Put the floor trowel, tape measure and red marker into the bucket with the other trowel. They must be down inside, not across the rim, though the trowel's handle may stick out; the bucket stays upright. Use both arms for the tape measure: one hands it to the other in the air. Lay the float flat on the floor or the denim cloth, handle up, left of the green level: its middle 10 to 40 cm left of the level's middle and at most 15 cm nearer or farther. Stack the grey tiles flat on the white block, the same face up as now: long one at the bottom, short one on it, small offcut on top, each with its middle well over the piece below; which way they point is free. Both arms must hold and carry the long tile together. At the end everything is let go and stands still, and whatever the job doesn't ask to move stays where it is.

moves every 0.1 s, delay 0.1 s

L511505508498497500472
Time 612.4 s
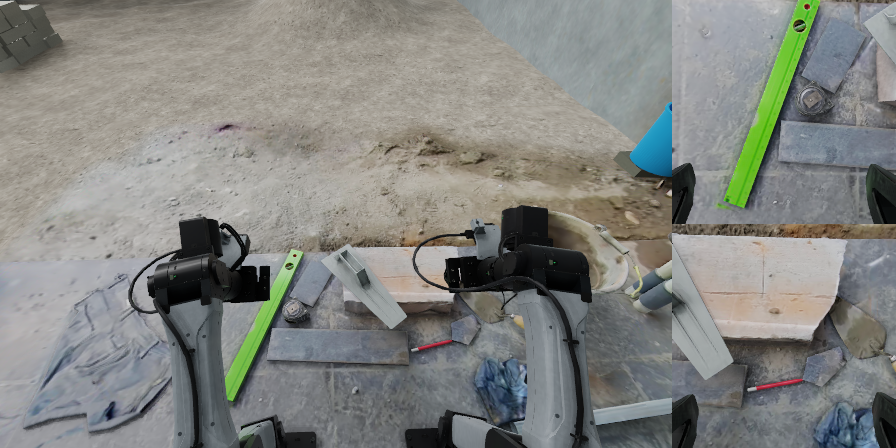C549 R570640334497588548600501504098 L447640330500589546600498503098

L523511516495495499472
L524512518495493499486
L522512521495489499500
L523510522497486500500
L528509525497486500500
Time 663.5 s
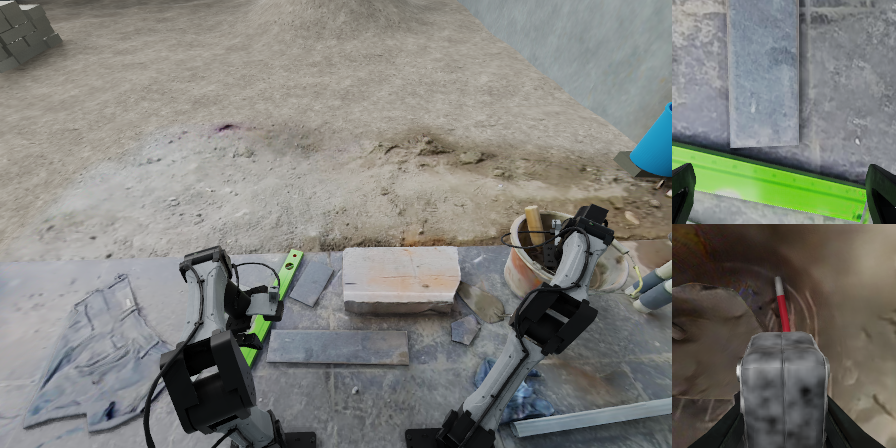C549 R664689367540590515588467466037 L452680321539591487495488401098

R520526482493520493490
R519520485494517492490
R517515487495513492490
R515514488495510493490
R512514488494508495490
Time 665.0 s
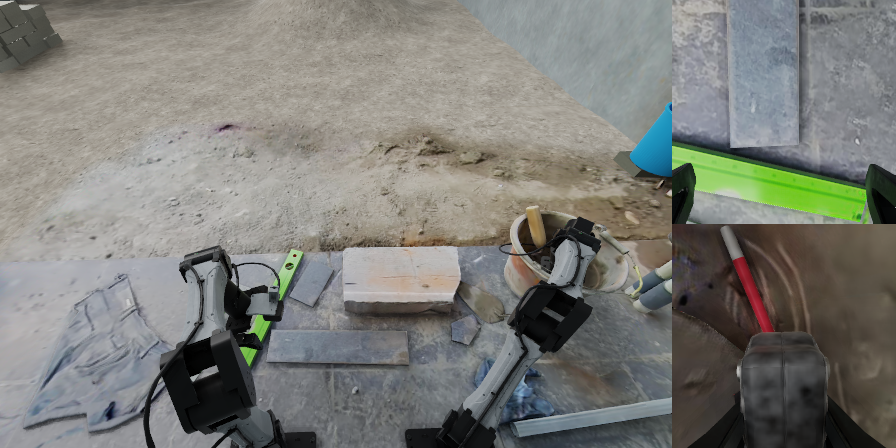C549 R669701361546589498578459452037 L452680321539591487495488401098

R501492502
R501494502
R500495502
R500495502
R500497501
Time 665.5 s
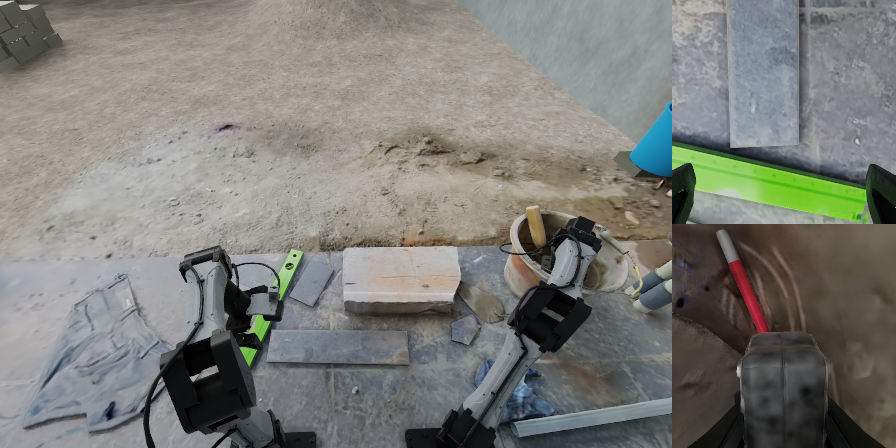C549 R670699362547588499577458452037 L452680321539591487495488401098

hold
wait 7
R499501500500500500516
R499500500501500500516
R499498500501500500514
R498497499
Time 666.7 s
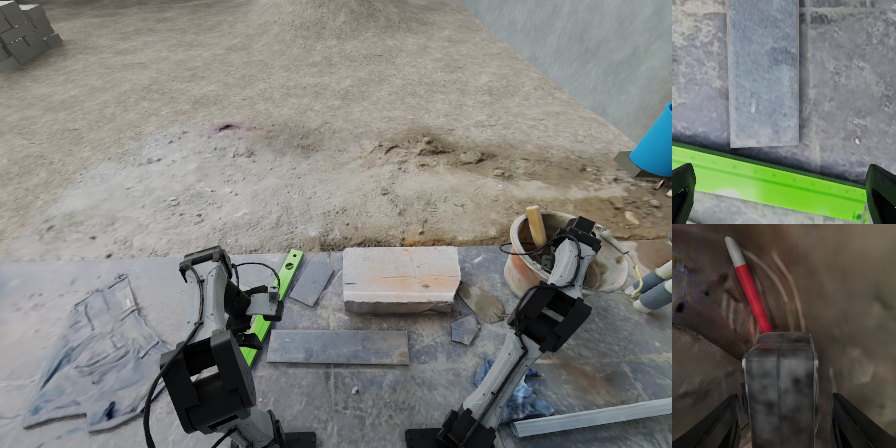C549 R670701362546589499578459452052 L452680321539591487495488401098

R499493500
R499493500
R498484502503499500511
R497477505504498500511
R493465511509495501505
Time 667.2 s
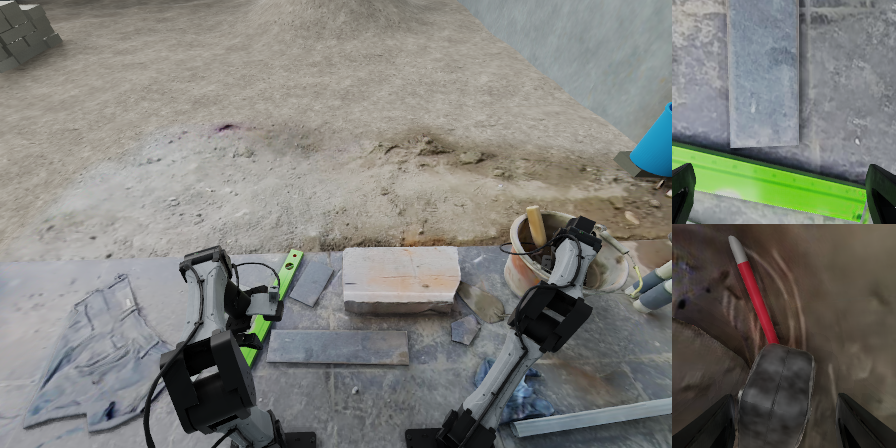C549 R669699361546589499578459452060 L452680321539591487495488401098

R493454518514493500500
R487442516518497500500
R482436512520501500500
R474439501520511501500
R468449492519520504500
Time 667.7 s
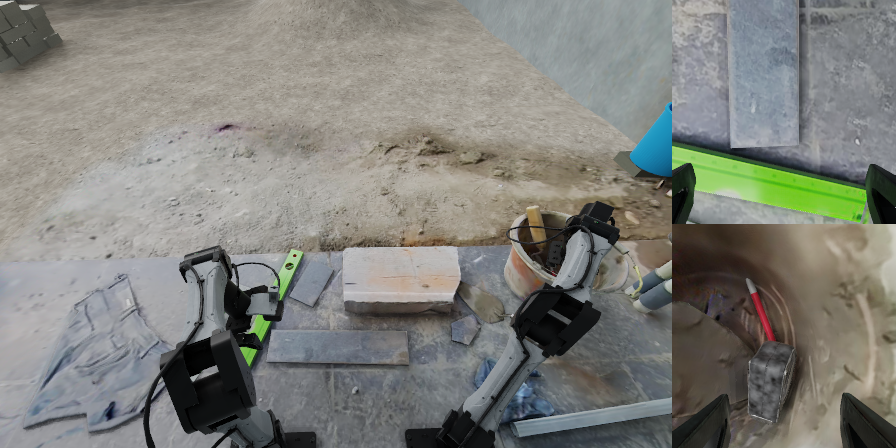C549 R665679363547587515578466448062 L452680321539591487495488401098

R462461484518528506500
R456469481517532507500
R454478480515534508500
R458482479514535507500
R465491478512536508500
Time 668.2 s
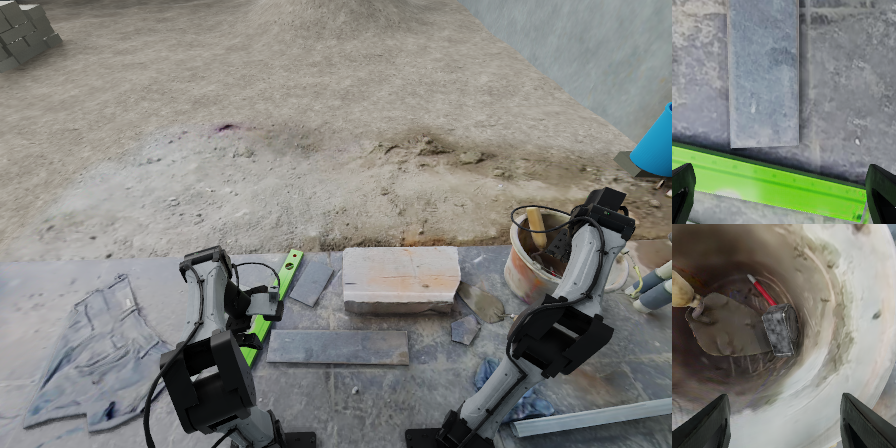C549 R648658352548586516554486417062 L452680321539591487495488401098

R468498478510536509500
R471506479510537510500
R471511480510537510500
R473516480510537511500
R475519481510536511500
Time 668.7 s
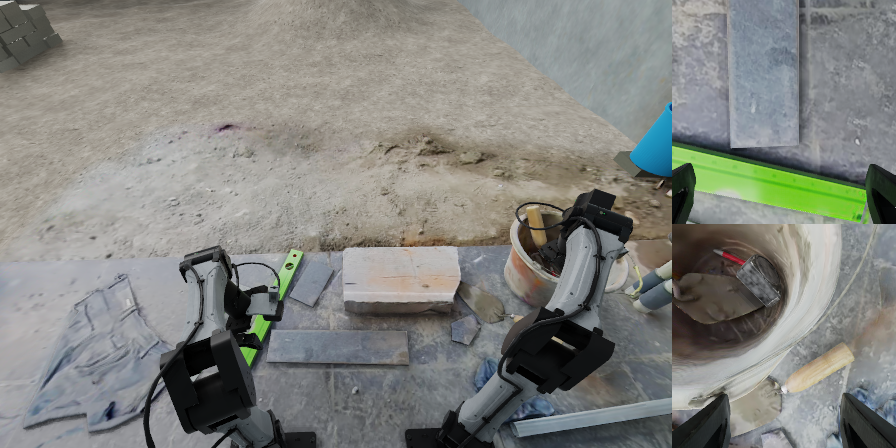C549 R637656342542590507518499402062 L452680321539591487495488401098

R478525484511534511500
R480530486513532511500
R486534489514530509500
R488536490514528508500
R493542489515529508500
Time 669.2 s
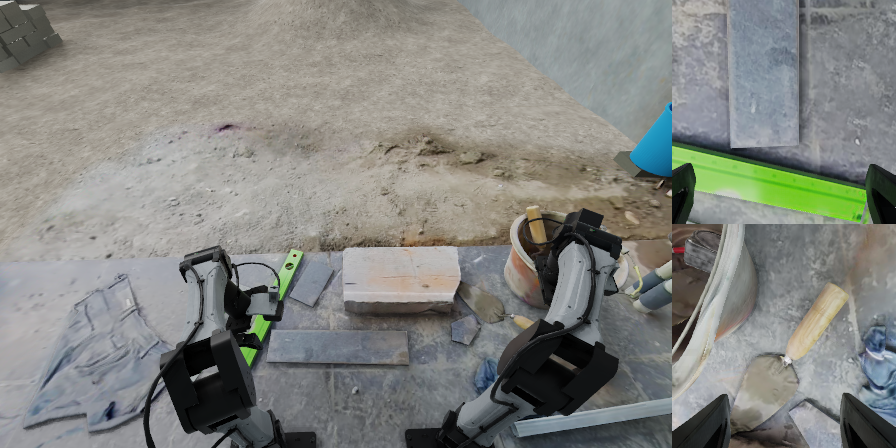C549 R628666334534594506476515404062 L452680321539591487495488401098

R495548489515529507500
R498553489515528507500
R499556489515528507500
R502555493511522507500
R503553496508517507500
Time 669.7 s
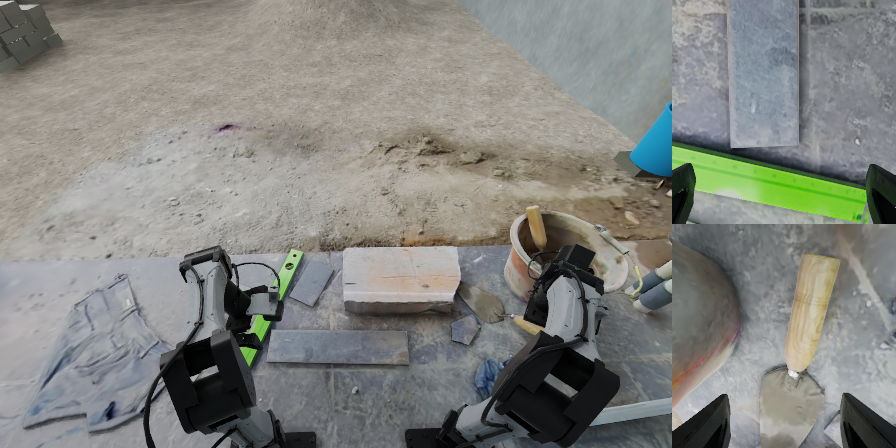C549 R629685330534593516445533423062 L452680321539591487495488401098

R502537499504510505500
R498526499500505506500
R498518500499503505500
R499516501498502504500
R499516500498501504500
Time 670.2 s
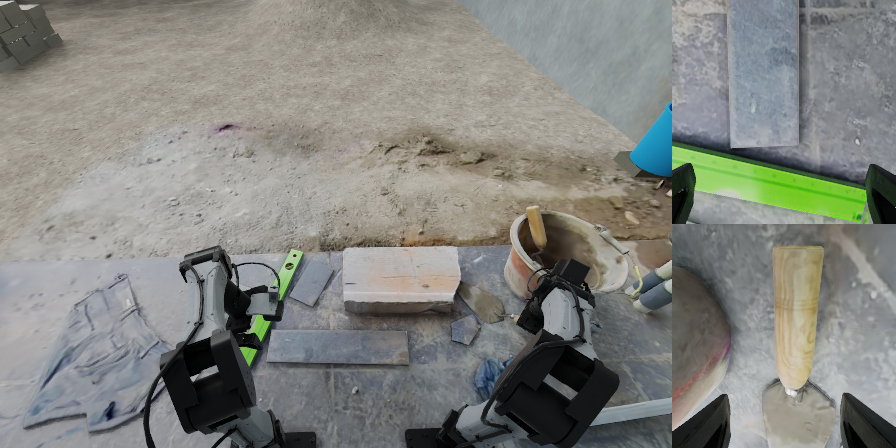C549 R630690329534592518439536429062 L452680321539591487495488401098

R500516500498501504500
R500515500498501504500
R499512499498501503500
R499506500
hold
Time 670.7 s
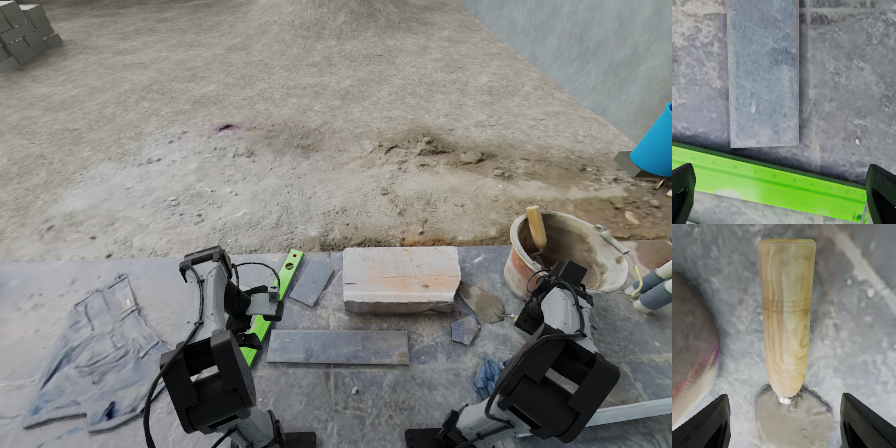C549 R630693329531594516438533429062 L452680321539591487495488401098

hold
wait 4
R499513508500501500500
R498525516500503500500
R497524511499503501500
R499526507498502501500
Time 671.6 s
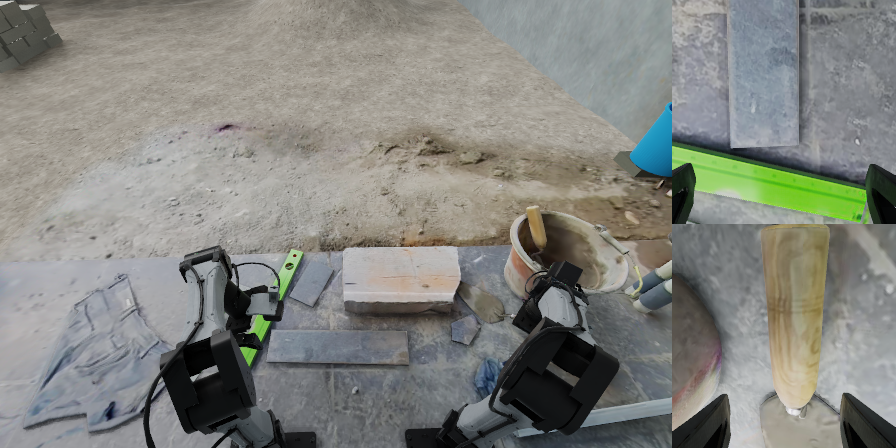C549 R630698332531593517436534431062 L452680321539591487495488401098

R507524505
R507522503
R503518498497500500500
R502507498
R501502499
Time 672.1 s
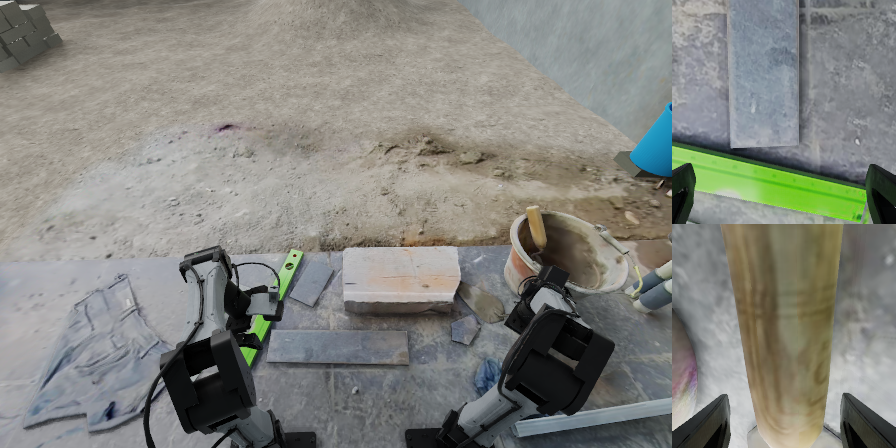C549 R631707335531594516435533432062 L452680321539591487495488401098

hold
R501501498
R501500498
hold
R501500498498500499460
R501500499499500499460
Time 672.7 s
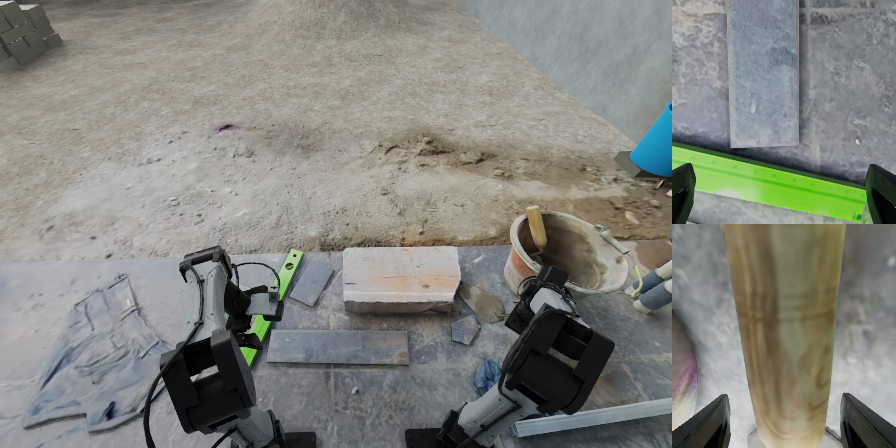C549 R632708335531594516435533432052 L452680321539591487495488401098

R500500499499500499460
R501500499499500499468
R501500499499500499468
R501500499499500499468
R505493499500501498490
R510487498502502497490
R512484498502501497490
R512480498502501497490
R516472496502501497490
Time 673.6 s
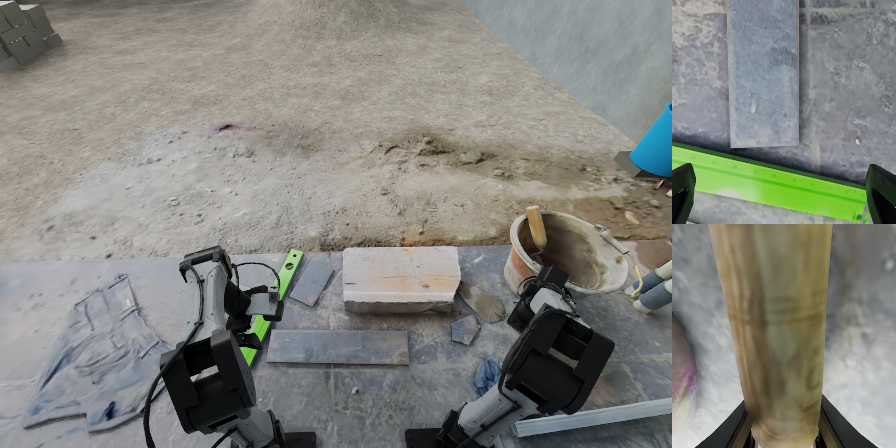C549 R632708334531594515435533432033 L452680321539591487495488401098

R520463495502501497490
R521457498503499497490
R522453503505498496490
R518458509507497496490
R513466511508498495490
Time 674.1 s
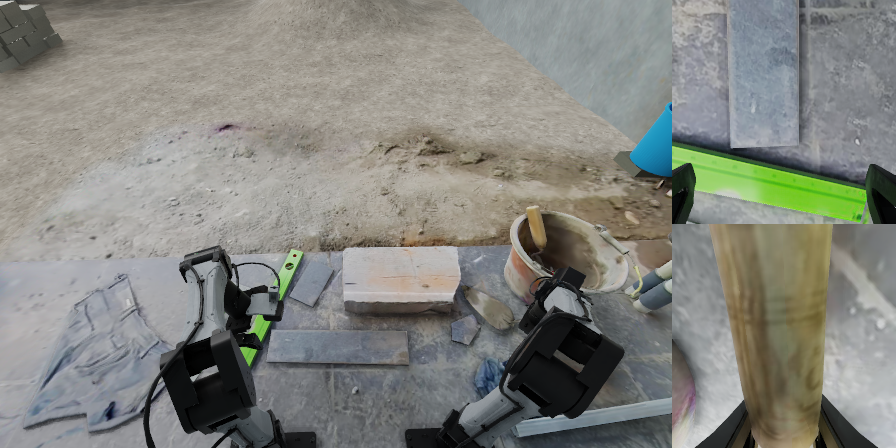C549 R635703328528596508433525430033 L452680321539591487495488401098

R510470513508498496490
R508472513508499496490
R509472513508499496490
R509472513509500496490
R507475511508500496490
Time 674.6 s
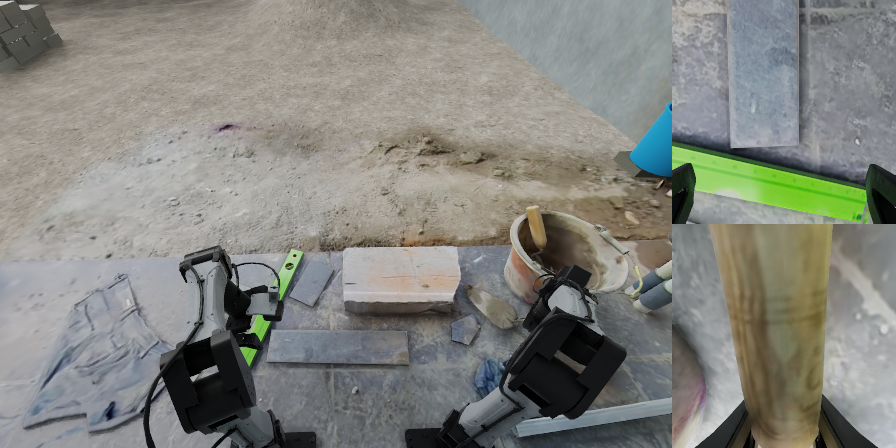C549 R637701329529595509434527429033 L452680321539591487495488401098

R504481507506500497490
R502489504504500499490
R501496502
hold
hold
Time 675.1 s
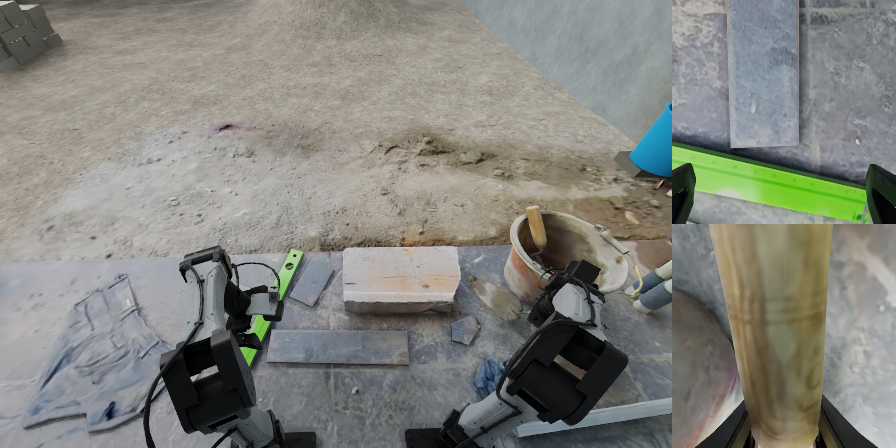C549 R638696331532594515435533431033 L452680321539591487495488401098

hold
hold
R497491497500502501490
R495482494501503503490
R493469493503505503490
R492460493505506503490
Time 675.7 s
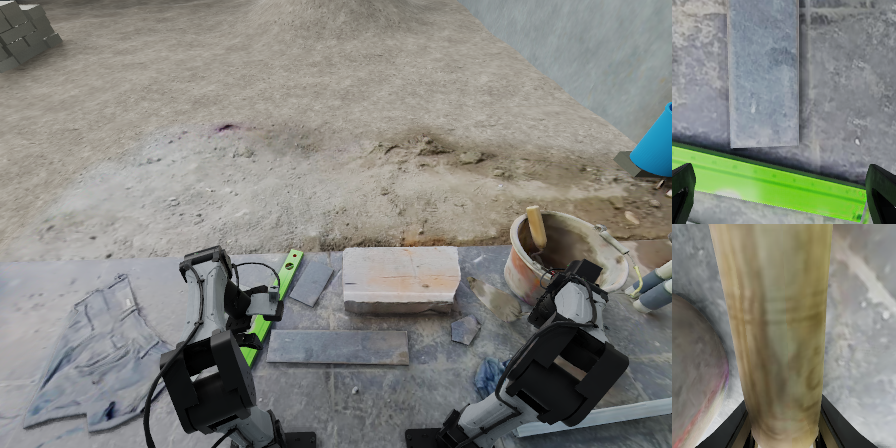C549 R636693329528595513433529431033 L452680321539591487495488401098

R489452493504507503490
R486450493503507503490
R487452495502506502490
R488456497500506501490
R490459499498505499490
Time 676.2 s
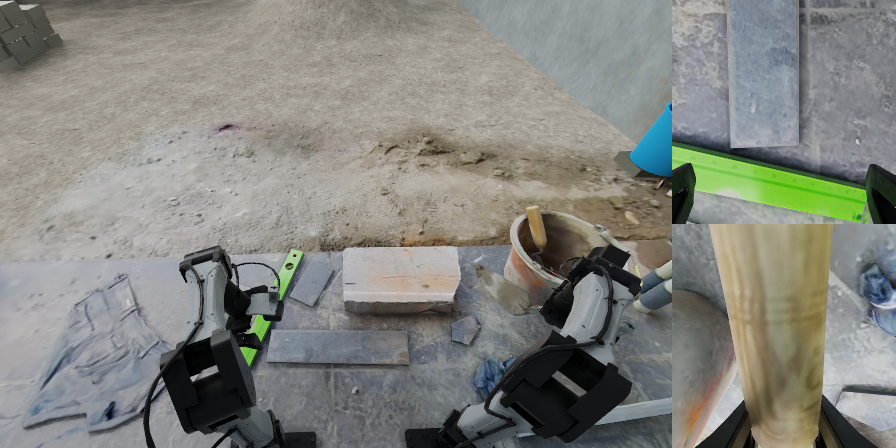C549 R631673324523597512427525437033 L452680321539591487495488401098

R493460500497504497490
R497462504495502494490
R502465505494502493490
R510470509493502491490
R517475511492502490490
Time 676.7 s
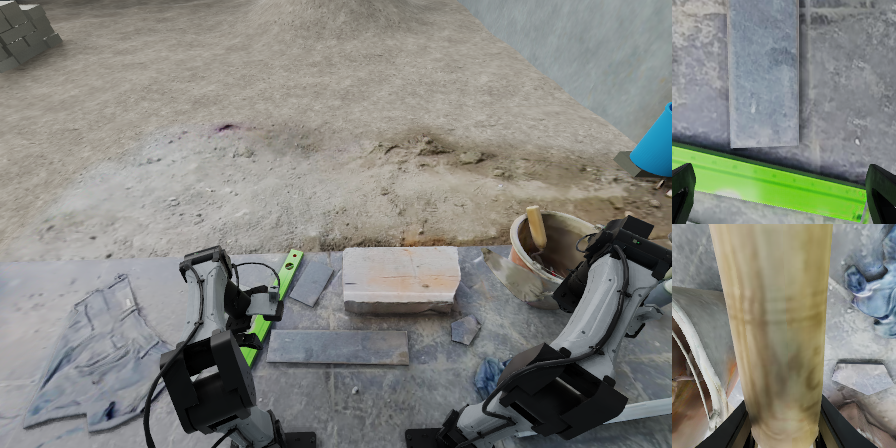C549 R628649323531595510427530439033 L452680321539591487495488401098

R527476516491500486490
R534473519491498482490
R541475521492495479490
R544479521491492478490
R545485519490490479490
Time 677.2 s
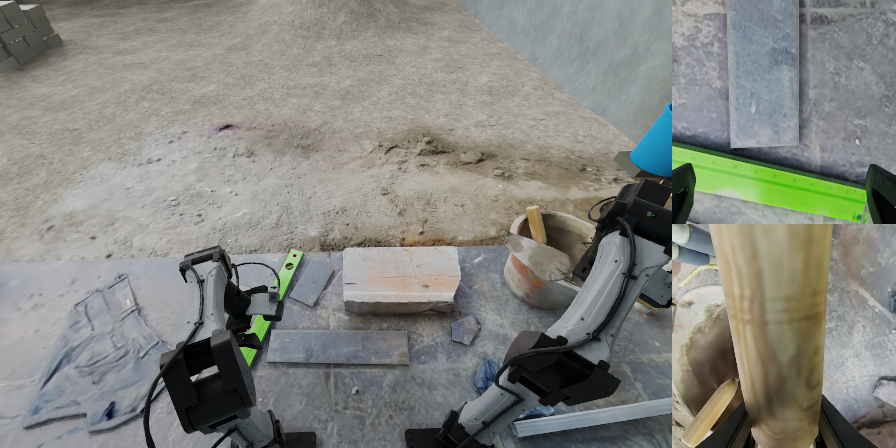C549 R637634329550586511436545438033 L452680321539591487495488401098

R545489520489489480490
R537497515488491485490
R538500516488490487490
R541500517489489487490
R540502515490491488490
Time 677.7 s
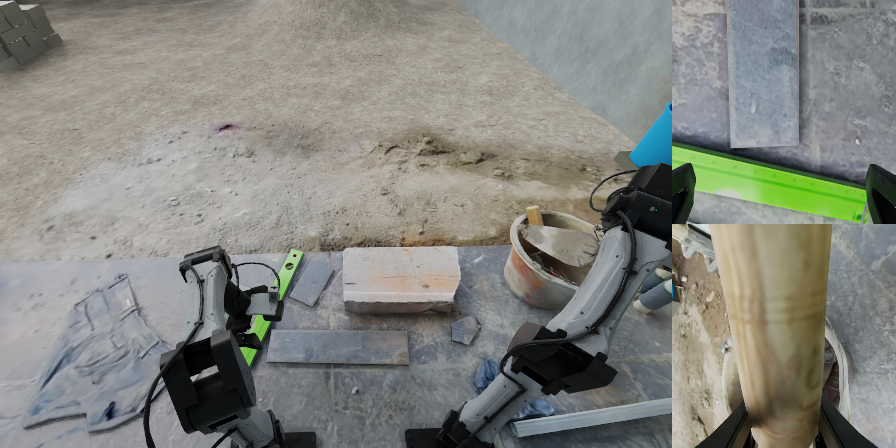C549 R653624338569569519460559430033 L452680321539591487495488401098

R540506516489489488490
R542506520489487488490
R532513515489489493490
R530524518486487496490
R532521524488485494490
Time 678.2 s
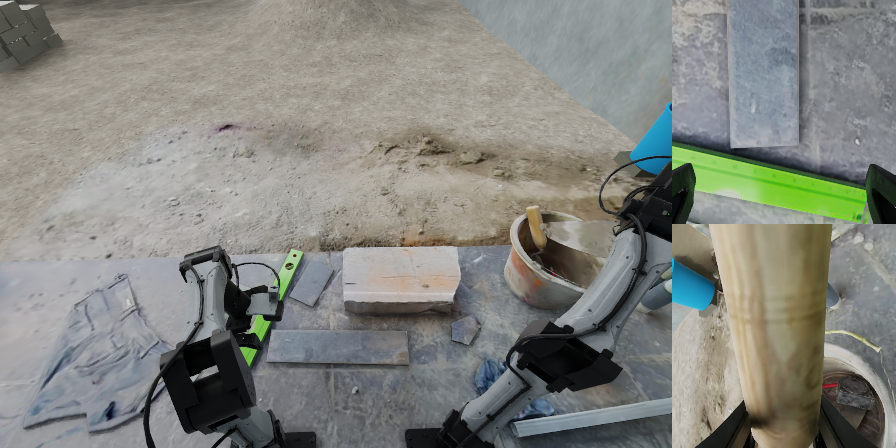C549 R664619342577558525479561423033 L452680321539591487495488401098

R534521529488482492490
R532525529487480493490
R528531529486479495490
R525536530485478496490
R522540533485476496490
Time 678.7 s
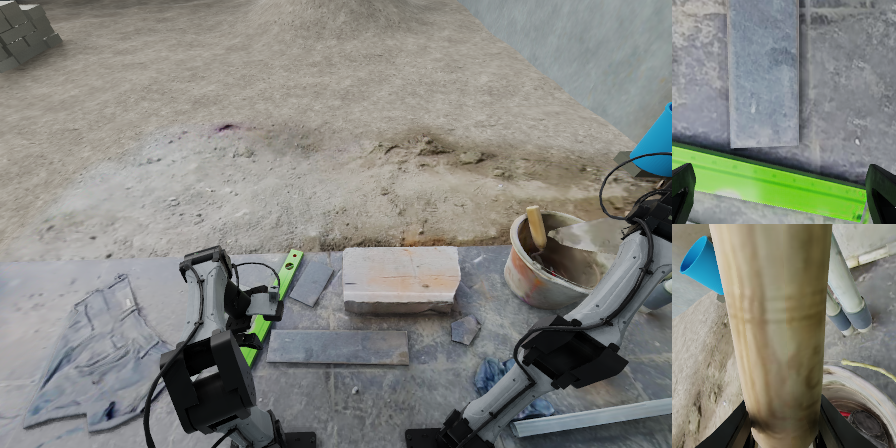C549 R674620350578550537504555417033 L452680321539591487495488401098

R520540534486475496490
R516543533486474497490
R514546532486474498490
R512546531488475497490
R510542531489475496490
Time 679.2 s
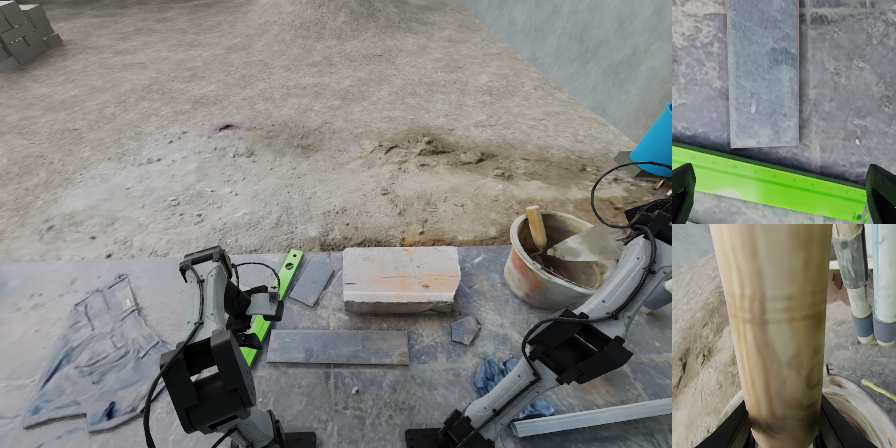C549 R680629359568552551531542415033 L452680321539591487495488401098

R507542528490476496490
R506549527489476497490
R507553527490478498490
R506560525489479500490
R506565524489482502490
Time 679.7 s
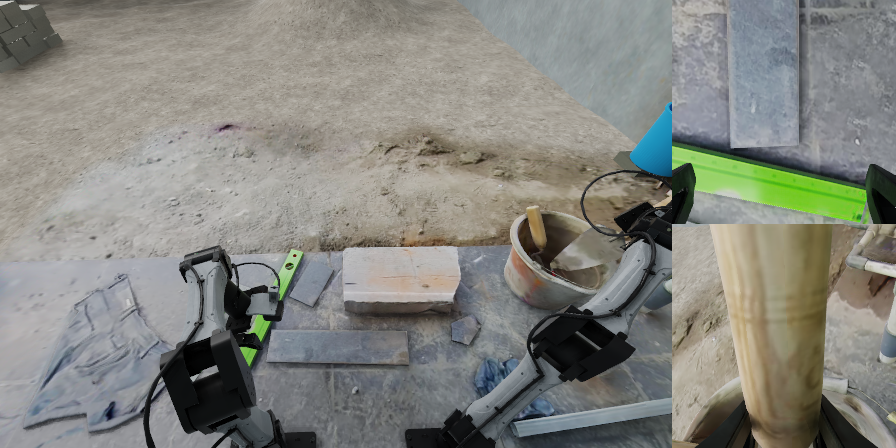C549 R681636367558551563556531423033 L452680321539591487495488401098

R506565522490484502490
R505557519492487502490
R503548516493490502490
R503545513494493503490
R503544512495495503490
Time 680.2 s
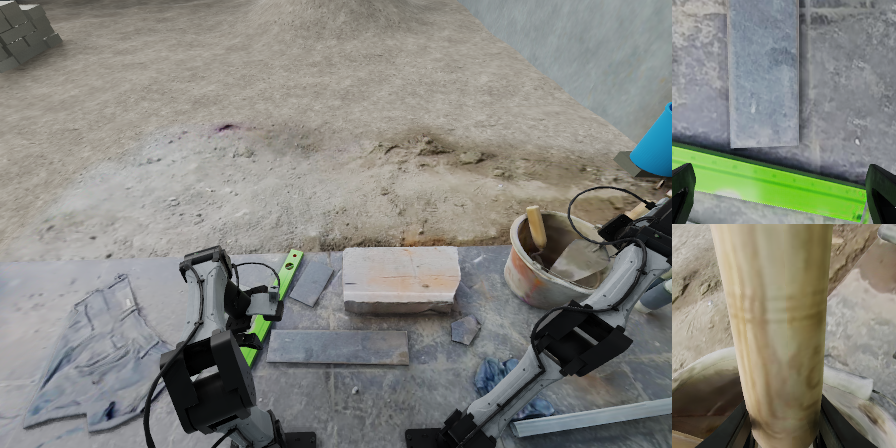C549 R682652372547559566567525430033 L452680321539591487495488401098

R502542512495496504490
R501542512495496504490
R501545511495497505490
R500544510495497505490
R499536508496498504490
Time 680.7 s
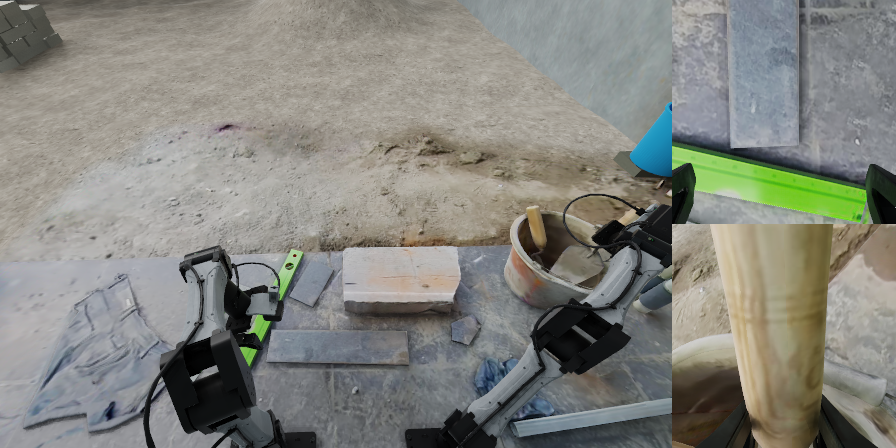C549 R684659373545562564568523430033 L452680321539591487495488401098

R498534507496498503490
R498536507496498504490
R495537506496497504490
R495533506496496502490
R493532505496496502490
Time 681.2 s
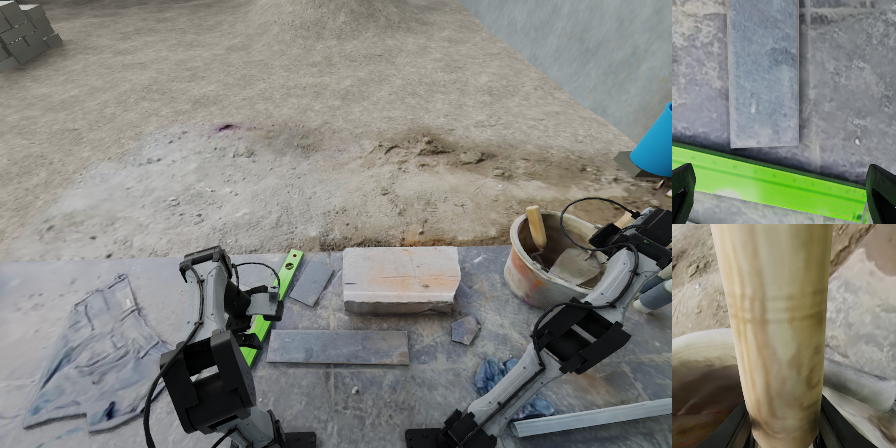C549 R684666374544564563568523430033 L452680321539591487495488401098

R492522506497495500490
R491516505498495499490
R491518506498495499490
R491518506498495500490
R492519506497496501490
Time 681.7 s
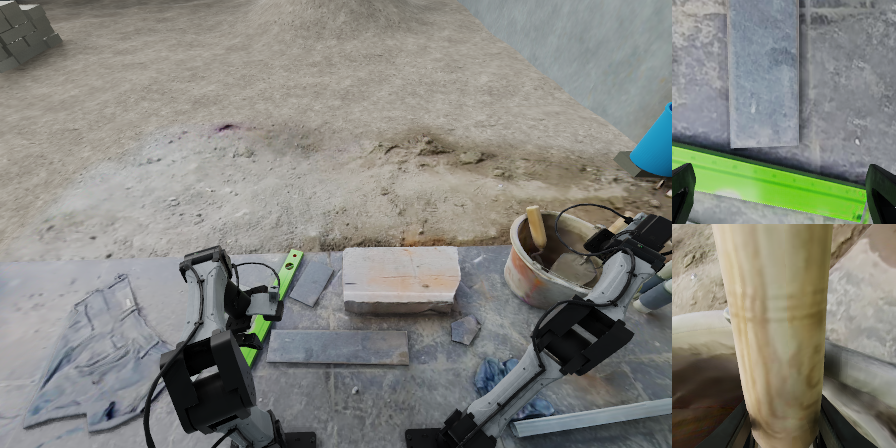C549 R684668373544563564569521431033 L452680321539591487495488401098

R492519506497496502490
R493518506498496502490
R493518506498497502490
R493518506498497502490
R493517506498497502490
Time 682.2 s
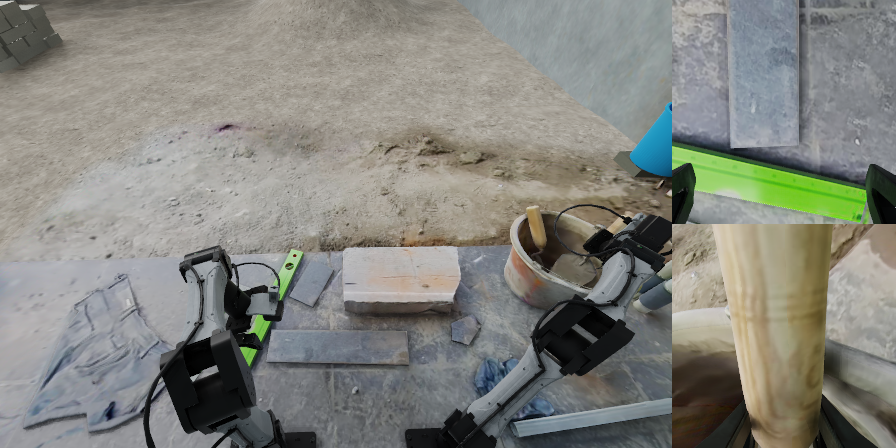C549 R684668373543564564570520432033 L452680321539591487495488401098

R494514506499498502490
R495512505
R496510503
R497509501
R500506498
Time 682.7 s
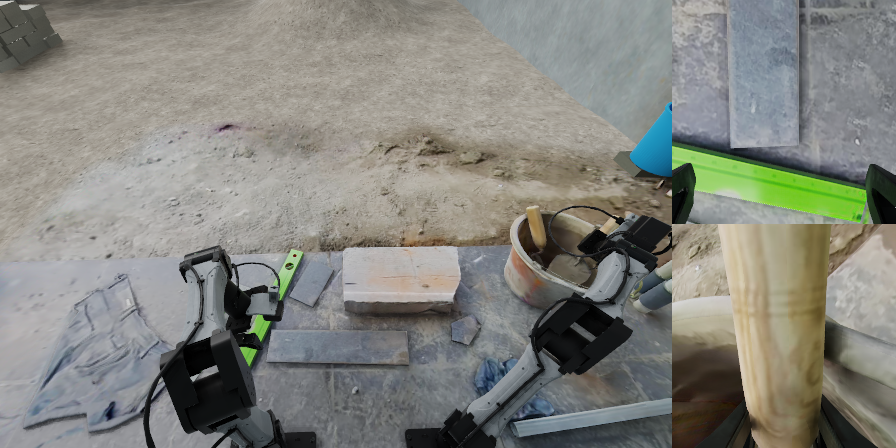C549 R681671376541564565573521434033 L452680321539591487495488401098

R503504496
R505503495
R504502496
R504502496
R503502497
R502502498
R501502499
R501502499
R501502499
R502502499
R501502499
hold
R501501499
R501501499499500500523 L505518502
R501501499499500500523 L510535504
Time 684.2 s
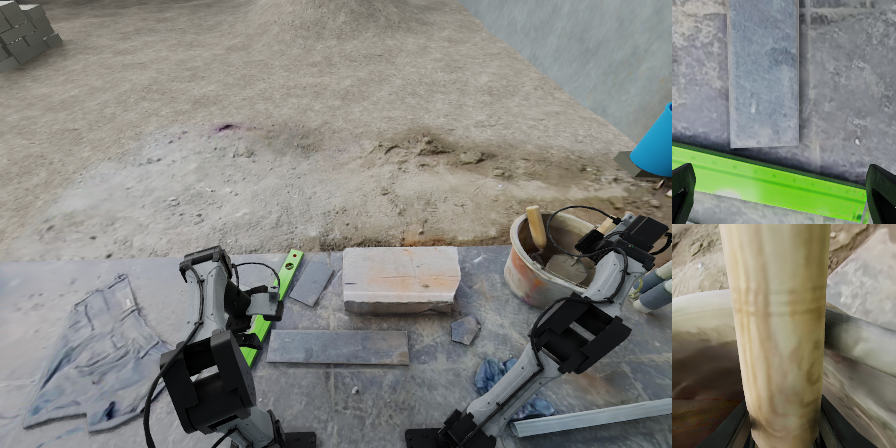C549 R681672376540565565572521434035 L452680322539591488495489401098

R494493493499499500519 L517554503498500498500
R487484488 L523562500495499496500
R470475490496495499500 L523559497495498496500
R458457494494493495500 L521552493495498497500
R445444499493488492500 L515530492495498498500
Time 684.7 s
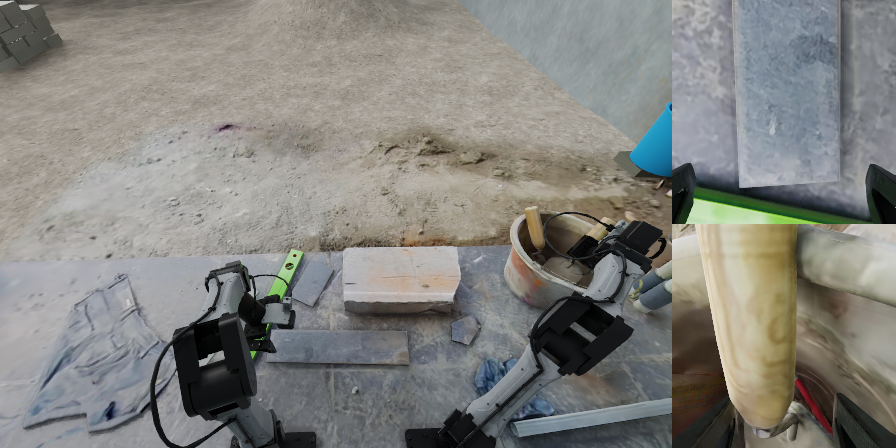C549 R675675371536572559571519433054 L457704325539591490494491401098

R433443504491483491500 L510514492495498498500
R425453502490478492500 L506505495497498499500
R426465496489476493500 L505504495
R431475488489476494540 L505504495
R435479486490475494540 L505504495
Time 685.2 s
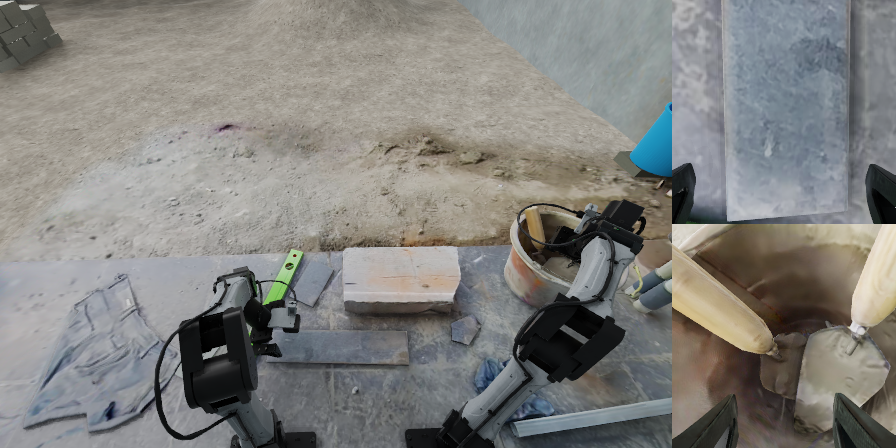C549 R650664369526580554585507448065 L459706324540591488496489401098

R436482486491474494523 L503503497
R436484486492474494505 L502502498
R436487485492473495500
R437490483492473495500
R435495481492471495500
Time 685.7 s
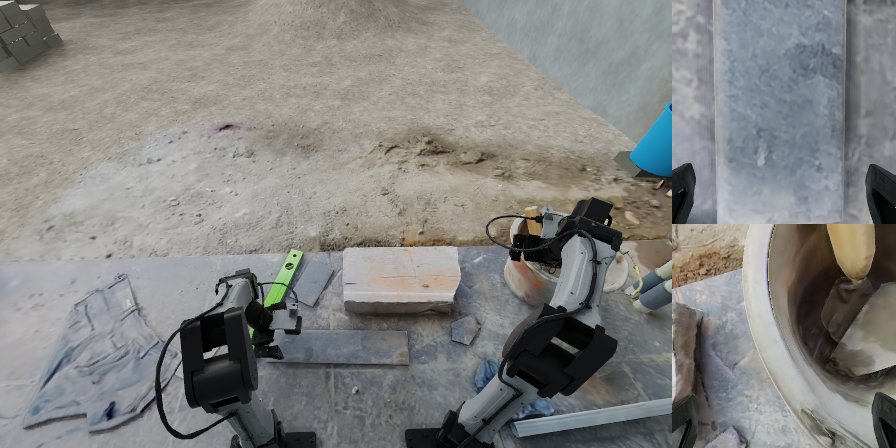C549 R623663361511589544598498480098 L460707323541590487496487401098

R433499478491469495500
R431503476490467496500
R432505475491465496500
R433509474491464496500
R434512473491463496500
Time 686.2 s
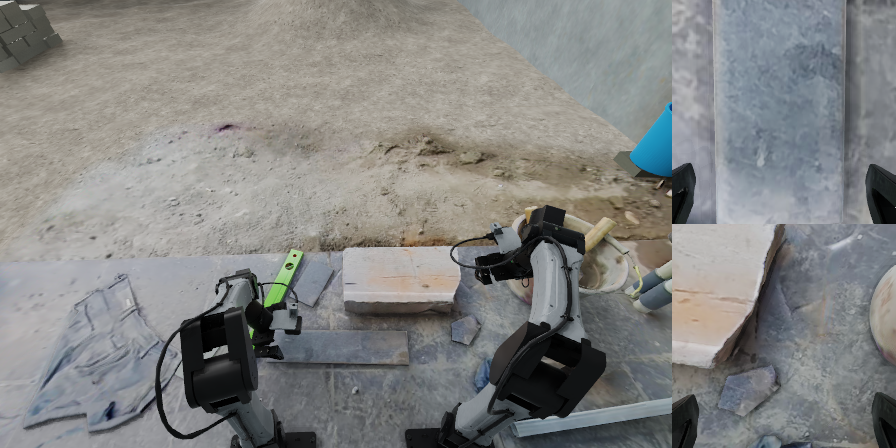C549 R599668351500595531598495517098 L460707323541590487496487401098

R437515473492462496500
R439517472493461497500
R442519471493461498500
R443520471493461499500
R445523471494461499500
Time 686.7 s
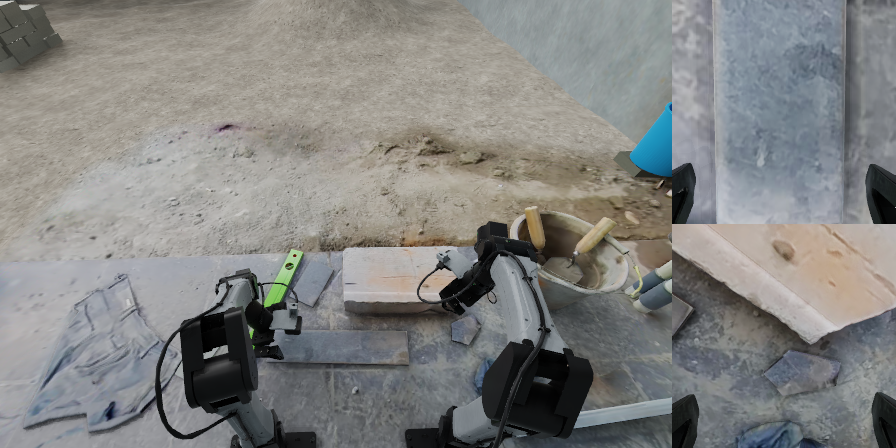C549 R572680338491599511575499566098 L460707323541590487496487401098

R447524471494461500500
R450526473495461500500
R453527475496461501500
R455531475496461502500
R456534475496462503500
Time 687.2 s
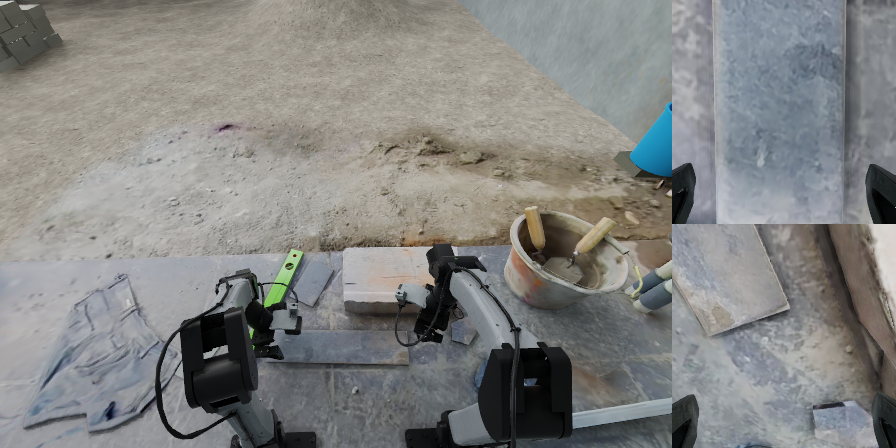C549 R553693326491599495533508594098 L460707323541590487496487401098

R466538481497470503500
R475541485497479502500
R486529489496488502500
R492513491497494502500
R494502496499497502500
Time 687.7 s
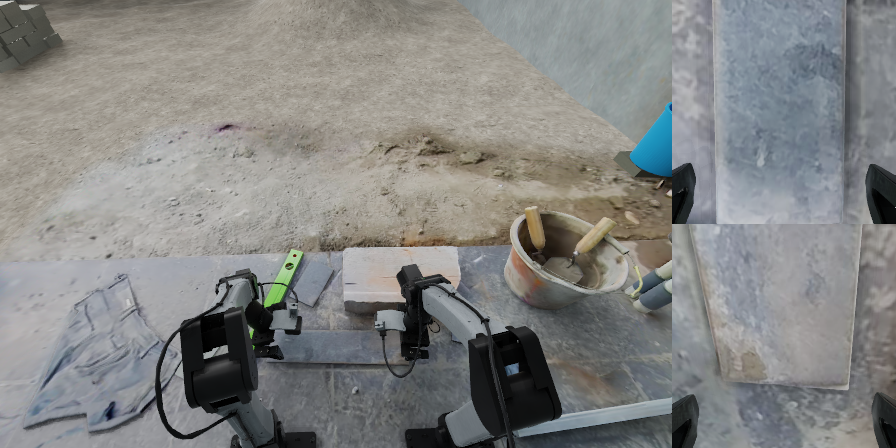C549 R545706321492599489507511599098 L460707323541590487496487401098

R494501498500498502500
R494500497499498502500
R494500497499498502500
R495500497
R496500498
R497500498
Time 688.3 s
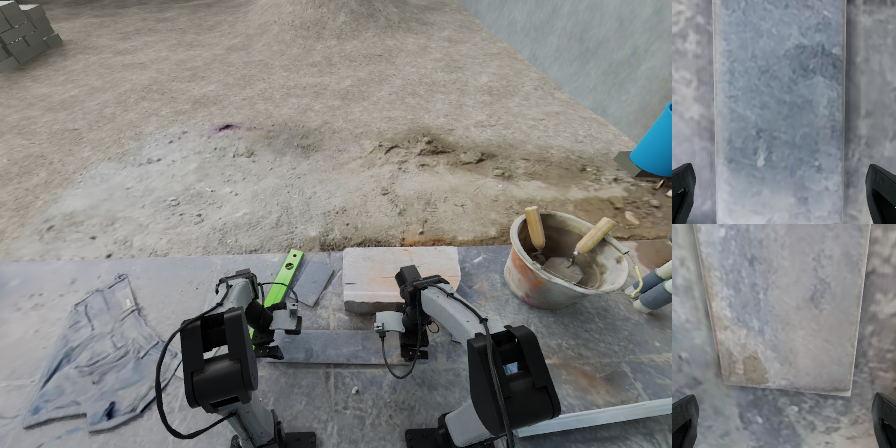C549 R544707321492599489505511599098 L460707323541590487496487401098

R497500499
hold
hold
hold
hold
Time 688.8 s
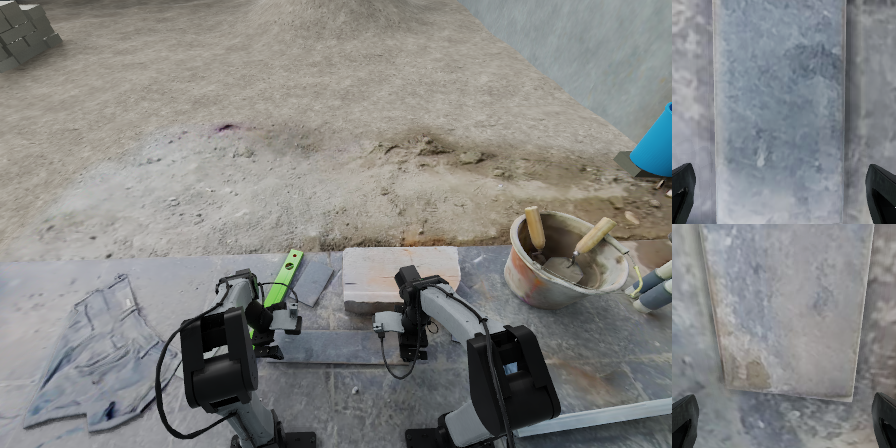C549 R543706321491599489505512599098 L460707323541590487496487401098

hold
R498509502500499500500 L499507500
R496517503 L498513499501499500500
R497516500 L498512498
R499514498 L500512496
R499512500 L501513498
R499511499 L501512498
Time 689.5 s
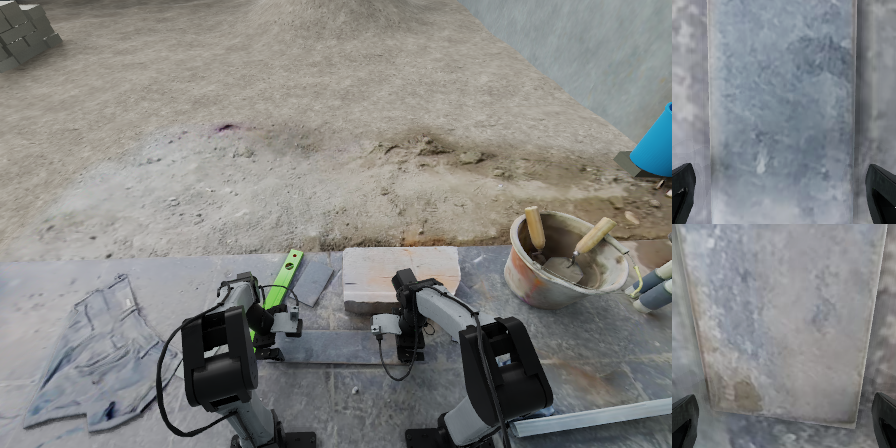C549 R542712322491599489503511599098 L460712323540591489496490401098

R500508497 L502509497
R500504495 L501505494
R500502494 L501503492
R499501494 L501502493
R499500494 L500501493
